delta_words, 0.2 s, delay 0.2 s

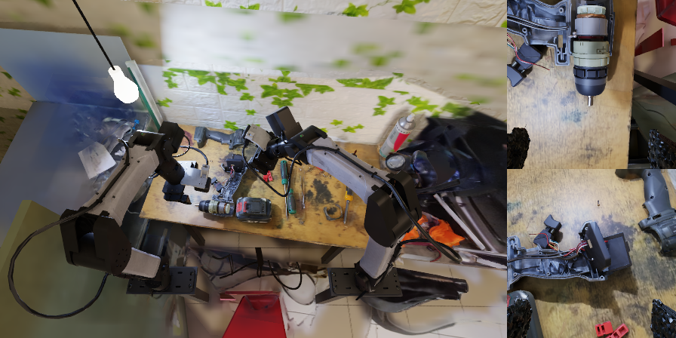R -16 738 459, -61 75 25, 39 1 92, 79. L -211 764 355, 24 97 -5, -17 -1 -99, 80. Camera 906, -2 87 49, 100 2 0

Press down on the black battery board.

R down 4 tipright 1 open 1 L tipaway 0 open 1
